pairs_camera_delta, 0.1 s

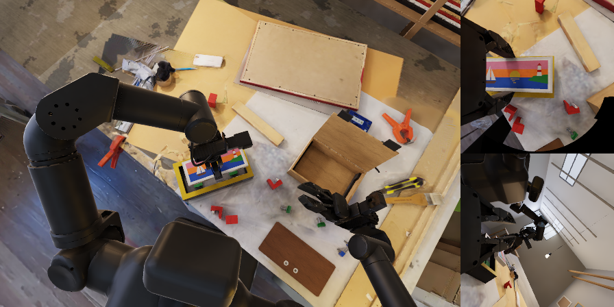R 216 110 733, -86 -42 -30, 13 -74 66, 35. L -55 41 884, 2 27 96, 32 91 -27, 88. Camera 957, 1 -29 -96

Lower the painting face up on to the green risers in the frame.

R: position x=+0 y=+0 z=+0 rotation rx=+0.0 ry=-0.1 rz=+0.0 grip=+1 | L: position x=-8 y=+7 z=+1 rotation rx=-0.6 ry=-2.1 rz=+0.0 grip=-41
